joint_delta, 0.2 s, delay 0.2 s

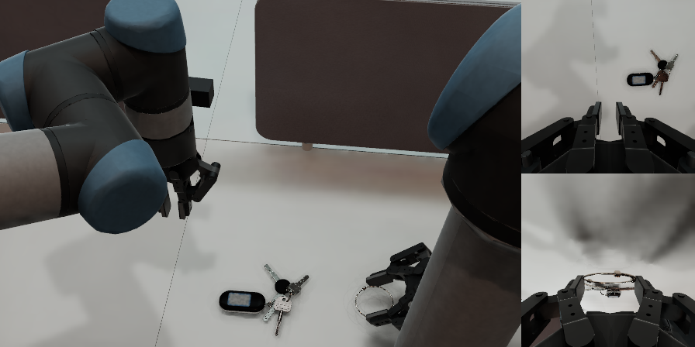R joints -216 -81 145 -117 -50 41, 335 -187 36, 0 79 -62, -100 0 0, 56. L joints -232 -106 123 -107 -90 -49, 327 107 229, 0 0 -100, -5 -100 0, 18. Camera -193 -70 868, 68 8 -73, 12 -99 0

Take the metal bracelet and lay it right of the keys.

R500531506463500500479 L500500500500500500501
